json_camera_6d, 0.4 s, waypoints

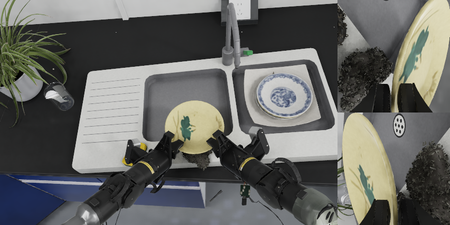R 122 88 750, -45 -29 84, 47 72 50, 5. L 23 96 759, 57 -33 75, 23 -81 -54, 5. Camera 855, -16 -48 -86
{"right": {"position": [0.122, 0.088, 0.750], "rotation": [0.759, -0.625, 0.185, 0.473, 0.723, 0.503], "gripper": 0.005}, "left": {"position": [0.023, 0.096, 0.759], "rotation": [-0.786, -0.481, 0.388, 0.230, -0.811, -0.539], "gripper": 0.005}}

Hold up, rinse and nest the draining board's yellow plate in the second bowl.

{"right": {"position": [0.122, 0.096, 0.753], "rotation": [0.751, -0.631, 0.196, 0.487, 0.729, 0.481], "gripper": 0.000}, "left": {"position": [0.029, 0.090, 0.761], "rotation": [-0.783, -0.492, 0.381, 0.228, -0.797, -0.560], "gripper": 0.044}}
